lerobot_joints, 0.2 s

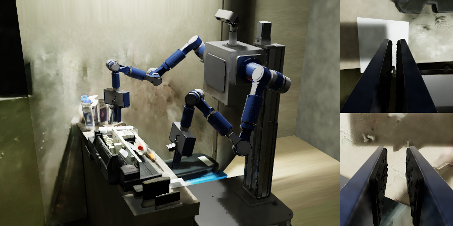R joints -41 81 81 -65 16 113 -30, 537 -308 68, 1 3 -100, 57 -82 -2, 14. L joints -115 -73 120 -121 -29 119 -44, 433 343 80, 19 -8 -98, -1 -100 8, 3. Camera 940 1678 841, -32 -88 -34, -94 34 0
{"right_j1.pos": -40.6, "right_j2.pos": 80.5, "right_j3.pos": 81.4, "right_j4.pos": -64.9, "right_j5.pos": 16.0, "right_j6.pos": 112.8, "right_j7.pos": -29.8, "right_grip.pos": 16, "left_j1.pos": -114.7, "left_j2.pos": -72.9, "left_j3.pos": 120.2, "left_j4.pos": -120.5, "left_j5.pos": -29.1, "left_j6.pos": 118.7, "left_j7.pos": -43.5, "left_grip.pos": 3}

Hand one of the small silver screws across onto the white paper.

{"right_j1.pos": -43.1, "right_j2.pos": 80.3, "right_j3.pos": 79.9, "right_j4.pos": -63.0, "right_j5.pos": 14.8, "right_j6.pos": 108.3, "right_j7.pos": -31.3, "right_grip.pos": 15, "left_j1.pos": -110.9, "left_j2.pos": -70.9, "left_j3.pos": 122.1, "left_j4.pos": -120.0, "left_j5.pos": -24.6, "left_j6.pos": 115.0, "left_j7.pos": -42.2, "left_grip.pos": 0}
